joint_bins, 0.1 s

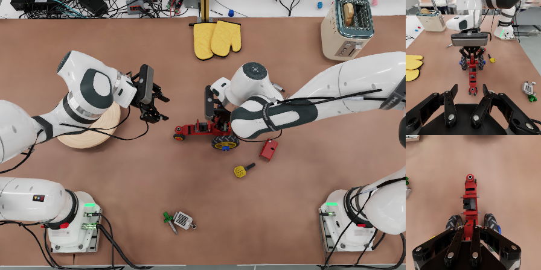R joints 32 16 22 -130 10 156 -46, 316 -33 117, -3 26 -96, 100 2 -2, 17. L joints -5 -21 -36 -151 -73 137 104, 318 152 246, -2 -64 -77, -100 0 2, 70. Camera -84 15 1045, 36 1 -93, -1 -100 -1

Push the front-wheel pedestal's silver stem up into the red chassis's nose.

128 128 128 128 128 128 128 0 128 128 128 128 128 128 128 198
